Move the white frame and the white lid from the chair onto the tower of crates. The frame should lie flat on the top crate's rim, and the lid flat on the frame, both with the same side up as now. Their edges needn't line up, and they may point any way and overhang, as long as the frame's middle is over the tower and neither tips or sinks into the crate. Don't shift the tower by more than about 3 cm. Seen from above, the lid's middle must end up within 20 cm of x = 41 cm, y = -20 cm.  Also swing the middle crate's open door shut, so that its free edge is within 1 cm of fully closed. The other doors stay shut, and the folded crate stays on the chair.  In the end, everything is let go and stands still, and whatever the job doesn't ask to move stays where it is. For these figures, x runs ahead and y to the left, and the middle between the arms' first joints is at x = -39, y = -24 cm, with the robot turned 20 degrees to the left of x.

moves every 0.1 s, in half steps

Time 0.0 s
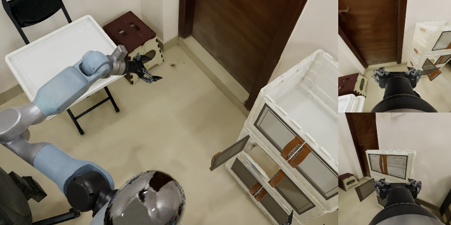C561 R613779300544528585589501454104e517786178 L488775451573558535542502409103e369734361

L521512488501508502490
L540522477505516504490
L567542460508526509472
L587556447510534510477
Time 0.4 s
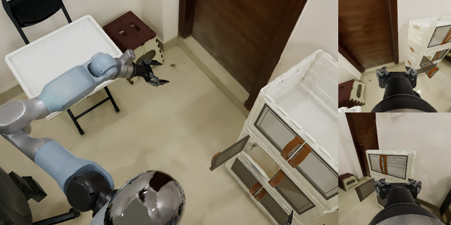C561 R613779300544528585589501454104e517786178 L499779446576559528529508405083e374728366

L599568436509538513463
L599574436509540513474
L596576431510540515466
L590580430510538515478
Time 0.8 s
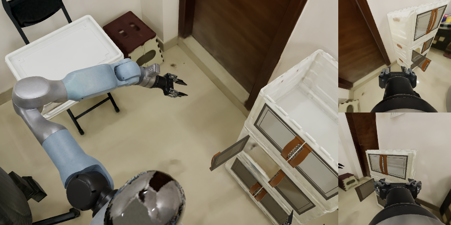C561 R613779300544528585589501454104e517786178 L520793432576564510499517401042e389714380

L586580423512536514473
L579584421512534514483
L573584413511534512481
L570584412511532512488
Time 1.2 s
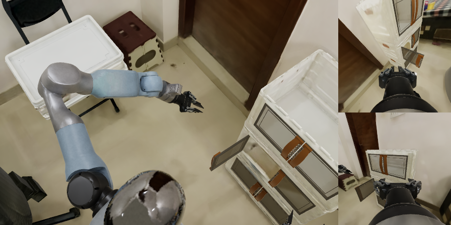C561 R613779300544528585589501454104e517786178 L537809415572570498473525407016e410709390

L565584408512530514490
L563584405512530514495
L561584402511530512495
L559584403510530510500
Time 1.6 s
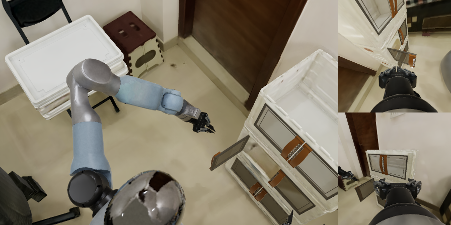C561 R613779300544528585589501454104e517786178 L550826396564576490451529418005e432711396

L555564411508520509494
L552542417506512505500
L553518415501502502500
L552506413498496501500
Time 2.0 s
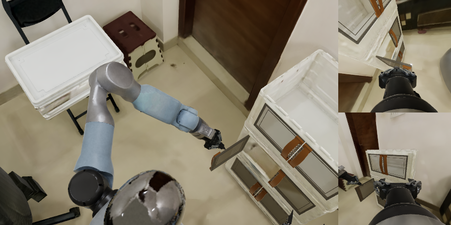C561 R613779300544528585589501454104e517786178 L562833380560579490446531421000e449714396

L558500418498492501500
L568500423500490500500
L579500438499490498500
L586500448497490500500
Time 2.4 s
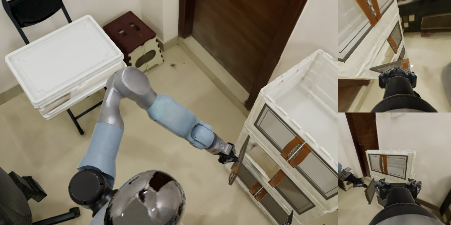C561 R613779300544528585589501454104e517786178 L576833366561579494452530417000e462719394

L592500475500488500500
L597498486502488499500
L594498505502486499500
L591498515500488497500
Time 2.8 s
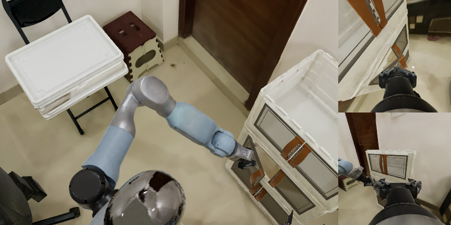C561 R613779300544528585589501454104e517786178 L595833363561579499460530414000e477724390

L573498525500490497500
L554500526500490500500
L539500524500492500500
L533500519
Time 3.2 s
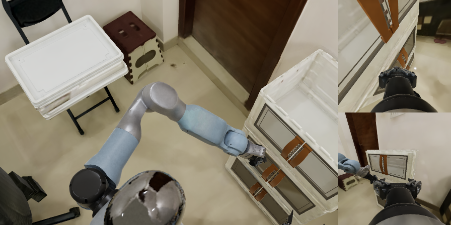C561 R613779300544528585589501454104e517786178 L605833367561579502464530411000e484727386

L515502511
L507500507
L504496509
L504496509
L504496509
L504496509
L504496509
L504496509
L504496509
L504496509
L505496507
L503496508
L503496508
L478494513500498507500
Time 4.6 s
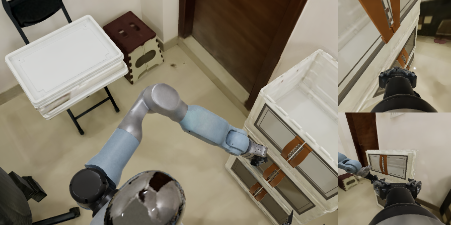C561 R613779300544528585589501454104e517786178 L605834367560580502464529411000e484726386

L452492519500498514500
L416486522500498522500
L389486519498498526500
L378478531497498524500
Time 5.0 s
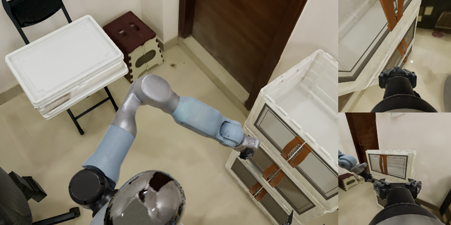C561 R613779300544528585589501454104e517786178 L588831374548588504463524410000e476717389

L374472539496496522500e445406509
L374466546497494519500e442398501
L377460554500494514500
L376462557498488511500
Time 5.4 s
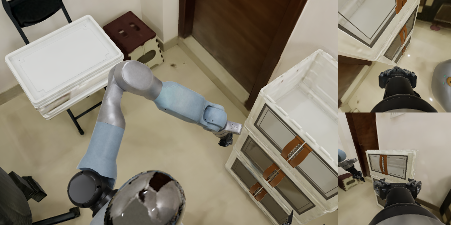C561 R613779300544528585589501454104e517786178 L563823386537593505466518408000e462701391

L378462553497488509500e419426493
L384460554497488507514e423422483
L383456562499486506505
L383458562497482502507
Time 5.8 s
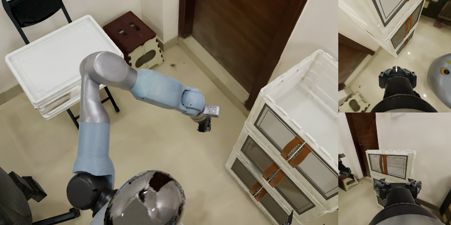C561 R613779300544528585589501454104e517786178 L540815399533594507475516404005e443689389

L386458560497480502500e402452475
L386458560497478500513e408450466
L386456564498478497511
L384460564499476496516
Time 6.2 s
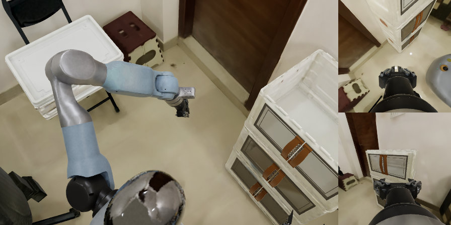C561 R613779300544528585589501454104e517786178 L517806414533594511491515402017e421682383

L388460563499474496510e403478455
L389460558497472492515e413474448
L386458564500470490511
L385462563500468490516
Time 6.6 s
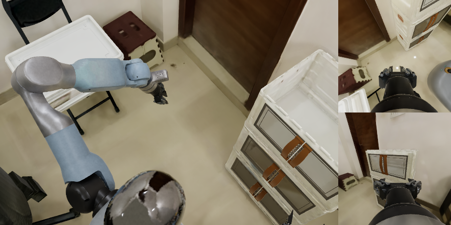C561 R613779300544528585589501454104e517786178 L493798428535592519513515402034e401680374

L387464559500468490511e426490442
L387464562504464488515e445476438
L379466565505462489511
L380470562504462488516
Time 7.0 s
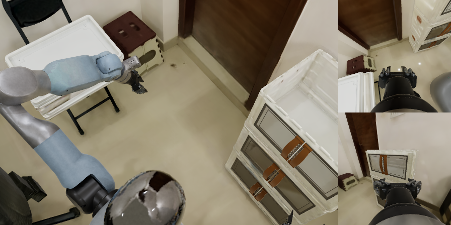C561 R613779300544528585589501454104e517786178 L470790441537588530539515409052e388678362

L381470561505460487511e470478446
L377474558508456487516e481472448
L371478556509456489512
L372484550508456487517
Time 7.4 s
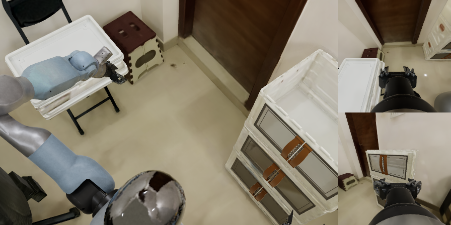C561 R613779300544528585589501454104e517786178 L445785454533582546566515426070e382675352

L370484551510452486512
L369488547511452488517
L370492541511452488512
L373498537514450488518
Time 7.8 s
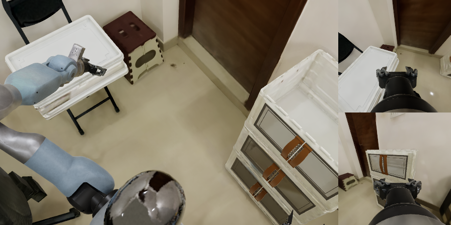C561 R613779300544528585589501454104e517786178 L418782464521574564589512456090e378675346

L373500535514450488512
L376506525512452489511
L376508525514452493506
L377514520516452491500
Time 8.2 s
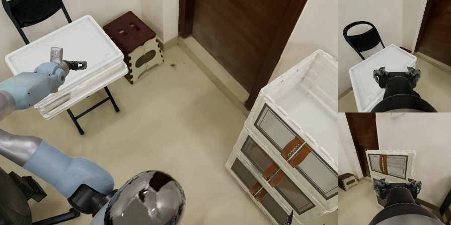C561 R613779300544528585589501454104e517786178 L394782471503566575599510488102e375678344

L379518516516452491500
L376522511515452494500
L380522510515454494500
L391524505514458495500
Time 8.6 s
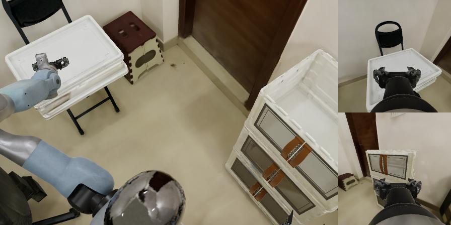C561 R613779300544528585589501454104e517786178 L365785474475555580596503528103e372685347

L405520503513464498500
L431518499510474498500e500520522
L450516498507482500500e503512518
L476510497503492500500
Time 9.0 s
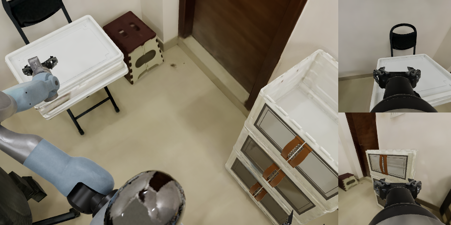C561 R613779300544528585589501454104e517786178 L352788475462550578590499544103e371689350

L495508496
L500504497
hold
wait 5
L484508494500496500492
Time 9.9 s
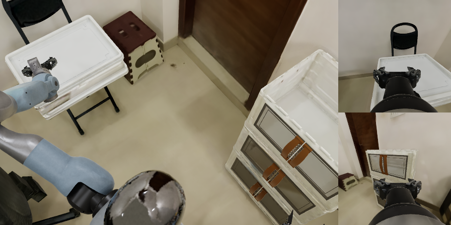C561 R613779300544528585589501454104e517786178 L351788474461550578589499545102e371690350

L463518489500494500492
L436532481501490502478
L415538476501486502483
L405544471500484503471
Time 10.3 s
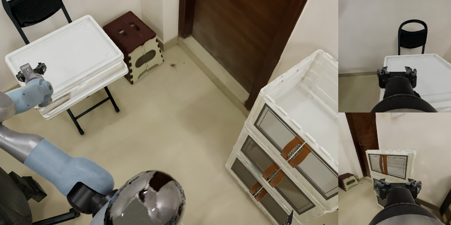C561 R613779300544528585589501454104e517786178 L338795470455549575585499552079e371693352

L400542472501484502480
L425548479501488502479
L445550487500492503488
L474552498500496500491
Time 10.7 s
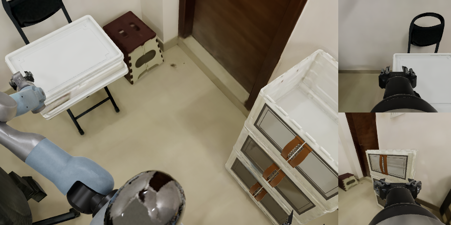C561 R613779300544528585589501454104e517786178 L325803467450548571581499558056e370698355

L487546502
L498538504
L498532501
L498516501
